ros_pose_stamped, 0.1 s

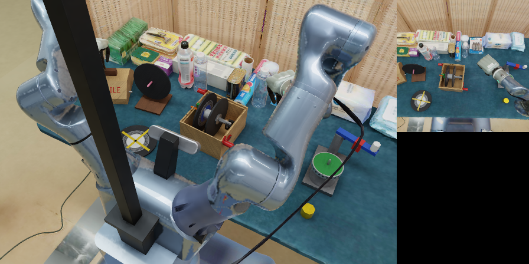R 440 -144 242, -10 12 -99, 78 63 -1, 30, tips -18 96 117, -36 120 140, -40 79 99, -55 78 85, -68 79 71. L 464 544 130, 8 -14 -99, 90 44 0, 45, tips -5 93 125, 12 127 148, 17 79 86, 33 80 75, 51 81 70. Camera -310 -278 963, 58 31 -76, 47 -88 0
right_pose: {position: {x: 0.4401, y: -0.1443, z: 0.2417}, orientation: {x: -0.429, y: -0.900, z: -0.032, w: 0.073}}
right_gripper: {position: 0.0297}
right_thumb: {thumb_x: -0.0179, thumb_y: 0.0961, thumb_z: 0.1168}
right_index: {index_x: -0.0356, index_y: 0.1196, index_z: 0.1401}
right_middle: {middle_x: -0.0398, middle_y: 0.0785, middle_z: 0.0986}
right_ring: {ring_x: -0.0546, ring_y: 0.0777, ring_z: 0.0846}
right_little: {little_x: -0.0682, little_y: 0.0791, little_z: 0.0706}
left_pose: {position: {x: 0.4639, y: 0.5438, z: 0.1295}, orientation: {x: 0.526, y: 0.847, z: -0.041, w: 0.070}}
left_gripper: {position: 0.0448}
left_thumb: {thumb_x: -0.0046, thumb_y: 0.0926, thumb_z: 0.1247}
left_index: {index_x: 0.0121, index_y: 0.1268, index_z: 0.1481}
left_middle: {middle_x: 0.0167, middle_y: 0.0793, middle_z: 0.0865}
left_ring: {ring_x: 0.0328, ring_y: 0.0802, ring_z: 0.0751}
left_little: {little_x: 0.0512, little_y: 0.0808, little_z: 0.0704}

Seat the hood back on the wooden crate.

right_pose: {position: {x: 0.4401, y: -0.1445, z: 0.2418}, orientation: {x: -0.430, y: -0.899, z: -0.032, w: 0.073}}
right_gripper: {position: 0.0355}
right_thumb: {thumb_x: -0.0177, thumb_y: 0.0963, thumb_z: 0.1164}
right_index: {index_x: -0.0355, index_y: 0.1190, index_z: 0.1400}
right_middle: {middle_x: -0.0397, middle_y: 0.0785, middle_z: 0.0985}
left_pose: {position: {x: 0.4632, y: 0.5418, z: 0.1040}, orientation: {x: 0.525, y: 0.847, z: -0.043, w: 0.069}}
left_gripper: {position: 0.0522}
left_thumb: {thumb_x: -0.0047, thumb_y: 0.0930, thumb_z: 0.1241}
left_index: {index_x: 0.0121, index_y: 0.1260, index_z: 0.1479}
